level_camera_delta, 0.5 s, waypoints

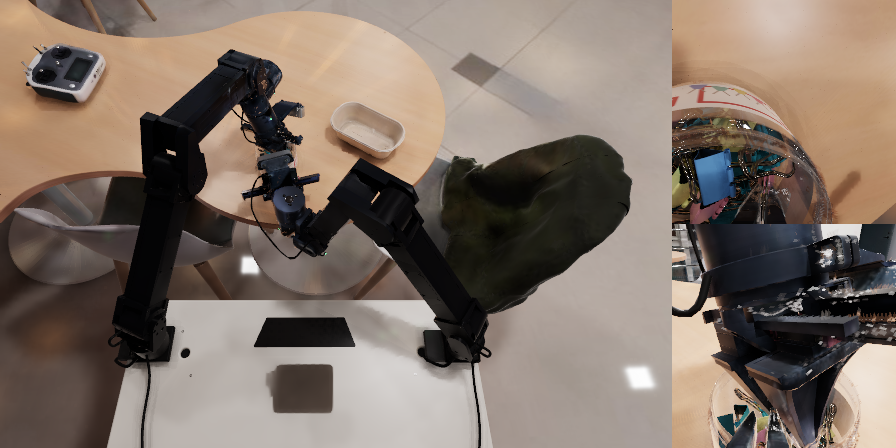R -123 749 583, -29 4 96, 96 1 29, 6. L -109 777 617, 29 95 -12, 80 -31 -52, 2. Camera 826, 2 87 49, 100 -3 0

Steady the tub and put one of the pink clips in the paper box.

R501509500497499497501 L499484501496501497498
